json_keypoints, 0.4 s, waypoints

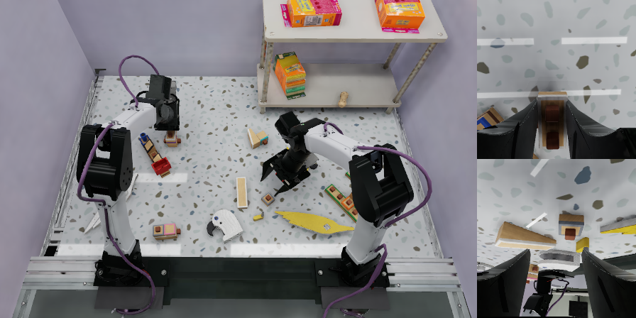R 247 -90 59, -11 25 -96, -77 -63 -8, 58. L 469 239 49, 54 -3 -84, -1 -100 3, 31. Camera -170 15 961, 49 0 -87, 0 -100 1
{"right": {"points": [259.8, -120.2, 174.6, 277.3, -65.1, 62.3, 216.8, -114.4, 56.0]}, "left": {"points": [405.0, 242.2, 150.6, 469.1, 213.3, 50.0, 469.5, 264.3, 48.6]}}

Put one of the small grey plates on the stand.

{"right": {"points": [253.6, -119.3, 163.2, 263.9, -69.6, 47.4, 203.4, -120.7, 47.2]}, "left": {"points": [403.3, 243.1, 147.9, 465.6, 231.9, 45.5, 465.7, 251.9, 45.2]}}
